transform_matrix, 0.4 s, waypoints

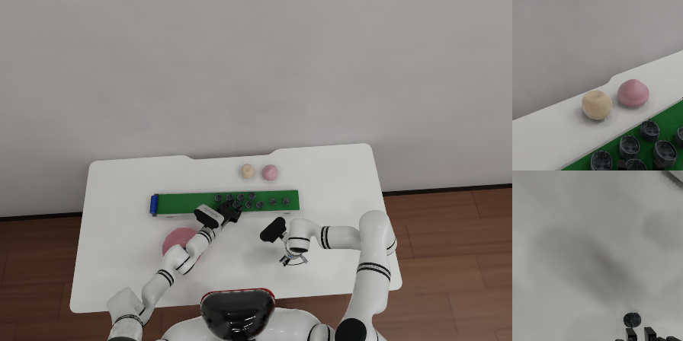R 253 -165 55, -1 0 -100, 63 -78 -1, 13. L 463 18 55, 67 -52 -53, -61 -79 0, 32. Camera 65 -43 1296, 40 -2 -92, -8 -100 -1
right matrix: 0.776 0.631 -0.006 0.253 0.631 -0.776 0.003 -0.165 -0.002 -0.006 -1.000 0.055; gripper: 0.013
left matrix: 0.419 -0.609 0.673 0.463 -0.321 -0.793 -0.518 0.018 0.849 0.000 -0.528 0.055; gripper: 0.032

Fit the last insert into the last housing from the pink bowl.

right matrix: 0.775 0.632 -0.007 0.253 0.632 -0.775 0.003 -0.165 -0.004 -0.006 -1.000 0.055; gripper: 0.015
left matrix: 0.475 -0.581 0.661 0.427 -0.321 -0.814 -0.484 0.055 0.819 0.018 -0.573 0.098; gripper: 0.031
